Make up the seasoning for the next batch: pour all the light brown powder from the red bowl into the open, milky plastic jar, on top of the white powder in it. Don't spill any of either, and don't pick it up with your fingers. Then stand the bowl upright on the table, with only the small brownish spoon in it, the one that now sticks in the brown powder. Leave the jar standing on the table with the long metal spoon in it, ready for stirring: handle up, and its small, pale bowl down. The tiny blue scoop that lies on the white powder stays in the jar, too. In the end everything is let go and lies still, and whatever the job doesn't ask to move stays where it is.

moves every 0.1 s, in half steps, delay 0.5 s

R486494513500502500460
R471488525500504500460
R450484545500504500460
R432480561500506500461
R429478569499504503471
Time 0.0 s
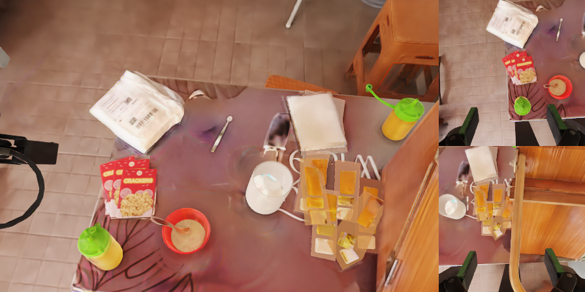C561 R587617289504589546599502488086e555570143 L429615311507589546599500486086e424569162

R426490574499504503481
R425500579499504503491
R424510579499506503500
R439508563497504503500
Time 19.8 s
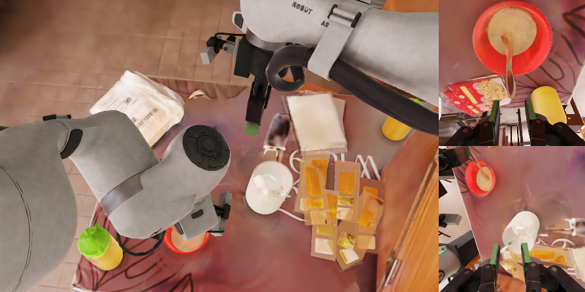C561 R515653343487592462525540588028e579572265 L464686310467594506482500402034e437544234

hold
L496518501
L492534503501498502500
L492548503501496502500
L495558504
L499556504
L500550506
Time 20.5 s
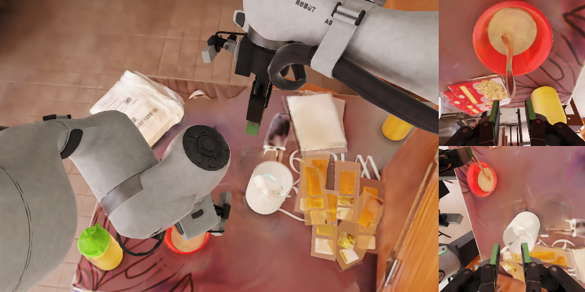C561 R515653343486591462524540588028e579572265 L464686310466594506482500402034e438544235

L503534508
L503522509
L503512509
L503508509
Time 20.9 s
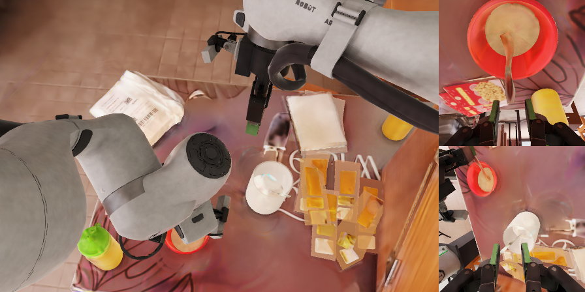C561 R515653343486591462524540588028e579572265 L463691310464593506484500401034e439545239

L503508509
L503508508
L500508506499500498466
L499508504500500500466
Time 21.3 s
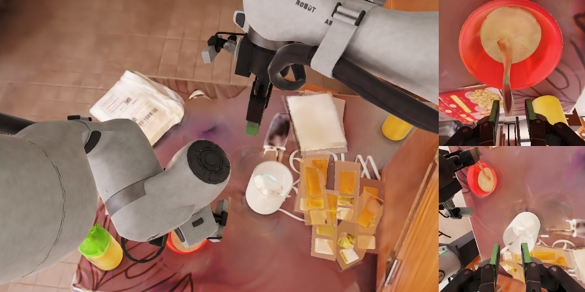C561 R515653343486591462524541588028e579572265 L462695310464593506484500401034e440546242

L501506504500500500470
L503504501500500500480
L502500499500500500490
L499500498500500500491
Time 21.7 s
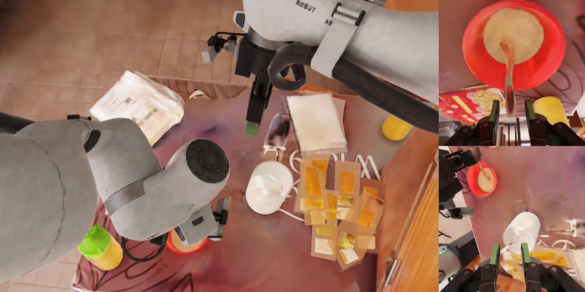C561 R515653343486591462524541588028e579572265 L463695311465593506484500401030e440546243

L499480498500500500491
L499458498
R492510496501496504500 L485432501
R483520489503494508500 L471410502497500499491
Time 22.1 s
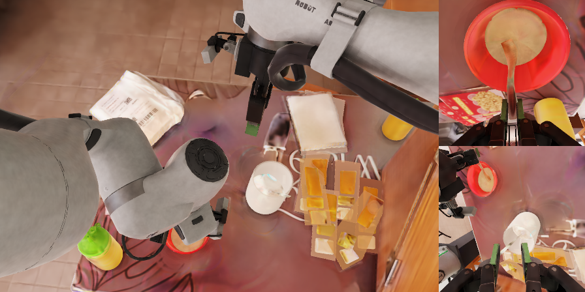C561 R515653343486591462524540588028e579572265 L463696311465593506484500401010e440546243

R478528484504490511500 L461400498497500497491
R467540471503488514500 L441406499496502493491
R462548462503486514500 L425418498495502491491
R457554456503486516500 L413430494495502491491
R472540461502488512500 L433450483494502494491
R470542457503488514500 L433460483493504492491
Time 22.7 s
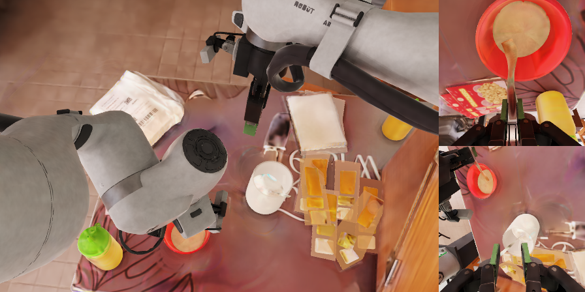C561 R513654343485592463523540589028e580572265 L461688314465594507485501401010e438545238

R466546457503486516500 L431468484492504490491
R464546455503486516500 L430472486492504490491
R460552452504484518500 L423474491494504487491
R455556450505484520500 L420476494495504487491
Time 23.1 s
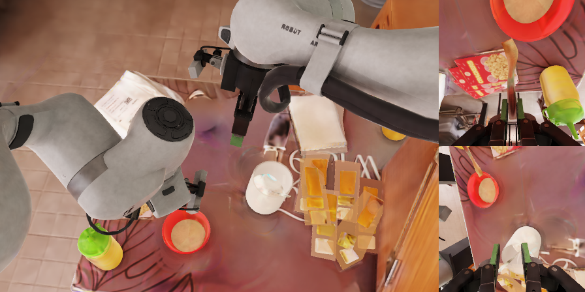C561 R506662340482591463516540590028e580573266 L450678318468595507486502401010e433543230

R467544459504486518500 L442480490495504487491
R468542456504486518500 L444482492497504484491
R466544457505484520500 L446482495496504482491
R464546455505480521500 L440482497496506482491
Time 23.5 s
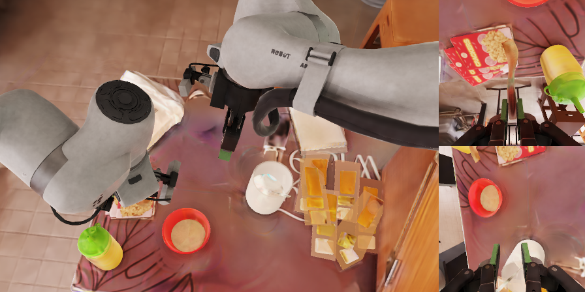C561 R499668336478591464509539592028e581574266 L439674320471595505485501401010e429543225

R461546454506480523500 L439482500498506482491
R464544457506480523500 L444482504498506482491
R465540461508480525500 L451480506498504482491
R471536465508478525500 L458480506497504480491
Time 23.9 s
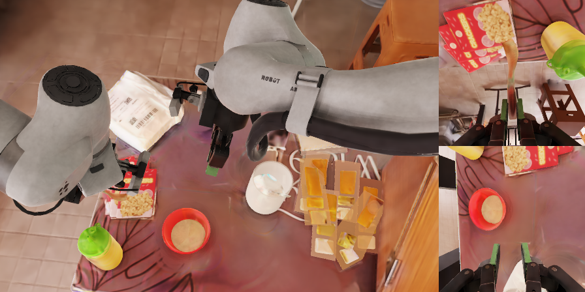C561 R493676331473589464502538592028e582577268 L427672322475597504485500401010e426543223

R474534467510478524500 L462482507497506480491
R477530470510478522500 L466484505496506482491
R479526471510480522500 L472486505496506482491
R488516477508484518500 L486490503495506487491
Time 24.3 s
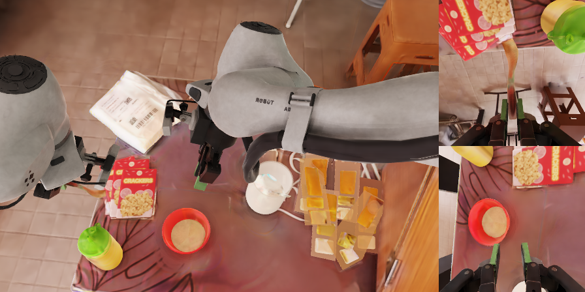C561 R486683326467587463491536593028e583580270 L416671323481598503485500401010e424543222

R490512478508484516500 L490492501495504487491
R492508482508484516500 L494494500494504487491
R492506482508484516500 L493494498494504487491
R494504483507488514500 L497494497494504489491
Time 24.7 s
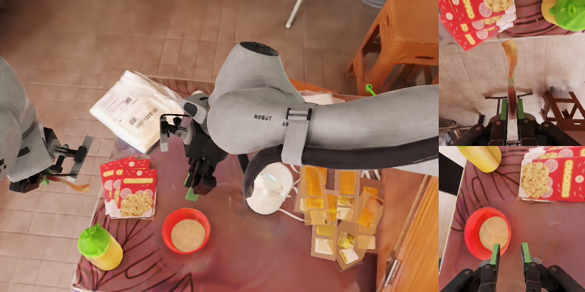C561 R481689323462584462480532592028e585584272 L409669325488599503484501401010e422543222

R494504483507488514500 L499494496494506487491
R494504483509486514500 L499494496494506487491
R493506481510484516500 L497492497493506486491
R496502482508488512500 L501494496494504487491
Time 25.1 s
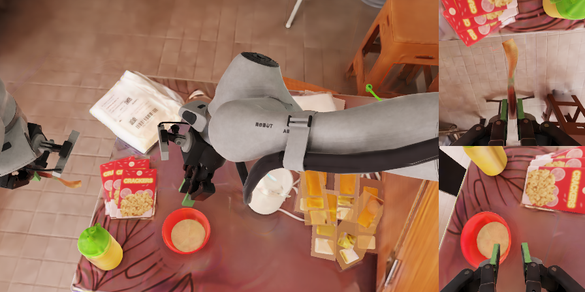C561 R479691322458582461473530592028e587587273 L405668326492600503484502401010e421543223

R499498485508490510500 L507494496494504489491
R502494489506492506500 L513496495495504491491
R505492490506494506500 L515496495496504493491
R505492490506494504500 L515494495496504493491
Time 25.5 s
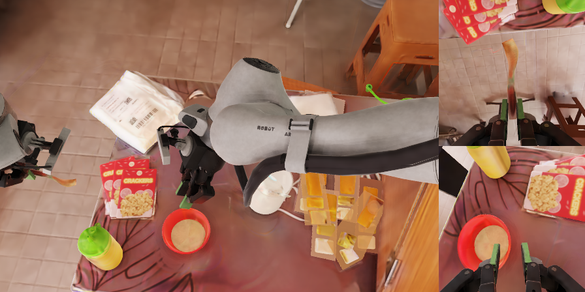C561 R477693321456580460468527591028e588590274 L403668327495600502484501401010e421543224

R505492490506494504500 L517494494496504493491
R505494490505496502500 L515494495496504495491
R504498492 L511496496
R502500495 L508498497
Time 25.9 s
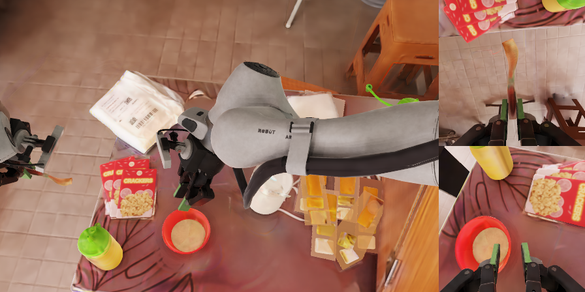C561 R477694320454580460466526590028e589591274 L402668327497600502484501401010e421543224

L504498499
hold
hold
hold
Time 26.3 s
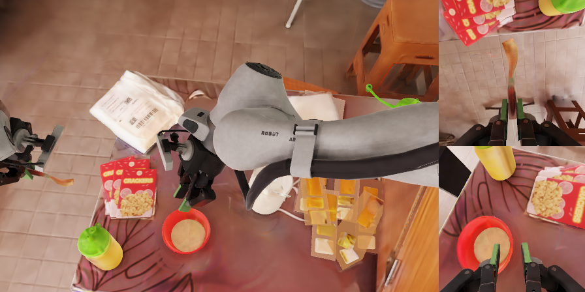C561 R477693319454580461463523590028e590591274 L403668326499600500482500402010e421543224

Re480476496
Re459454491
Re438434485
R505502502e419418479
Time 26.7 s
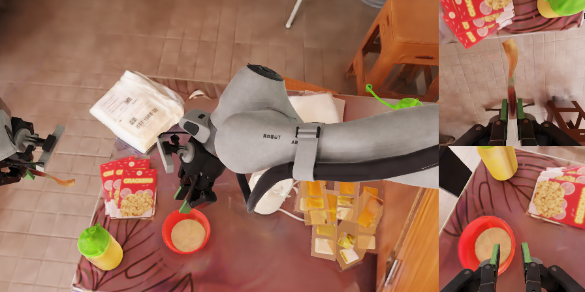C561 R477693319454580461463523590028e590590273 L404668326499600499482499402010e421543225

R505498502502498495500e409412474
R505494502504498494500e407416471
R505494502e409426468
R504500501e416440470
R502506495
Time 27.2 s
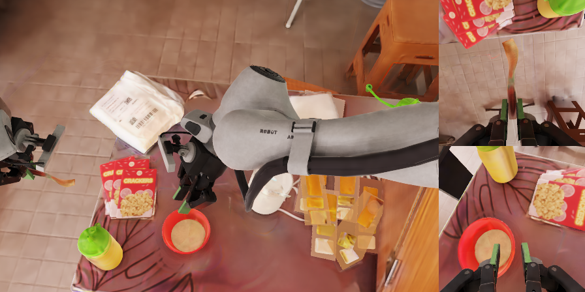C561 R477693318452578460463523590028e586586272 L404668326499600500482499402010e421543224

R501510491
R500512487493500504500
R497512491493500504500
R496508493493500504500
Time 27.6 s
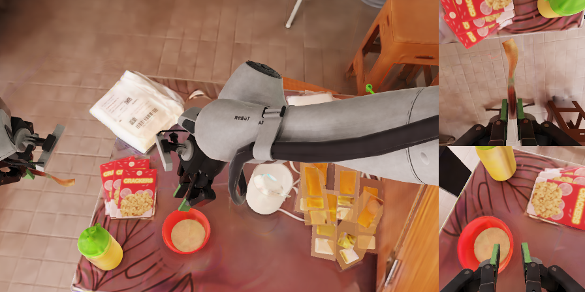C561 R477691320455581462463521590028e574575268 L404667326499600500482500402010e421543224

R490504495495500504500
R489502498
R489500499
R492498503
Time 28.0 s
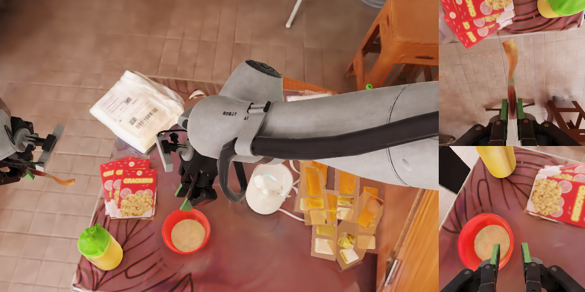C561 R478692319455581463463521590028e568571266 L404667326499600500482500402010e421543224

R493496504
R496496506
R498498505
hold
